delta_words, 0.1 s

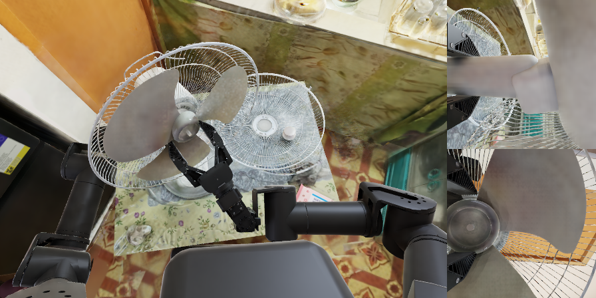R -88 531 247, -57 -23 79, 82 -11 56, 76. L -118 704 333, 96 17 23, 21 10 -97, 49. Camera 898, 0 94 35, 100 0 0

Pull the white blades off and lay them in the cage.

R right 0 tipaway 0 close 32 L right 0 tipaway 0 close 28
